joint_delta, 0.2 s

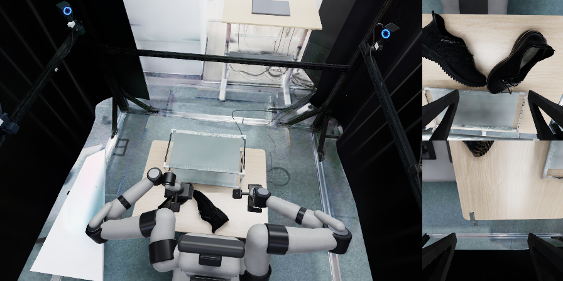R joints -53 74 -74 -141 -8 58 -56, 304 -193 251, 2 -1 -100, 100 -2 2, 89. L joints -3 73 -7 -142 -23 -50 -91, 299 172 252, -3 -4 -100, -1 100 -4, 89. Camera -120 5 1418, 55 3 -83, 8 -100 2

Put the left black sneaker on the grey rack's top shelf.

L504498500501489502508500
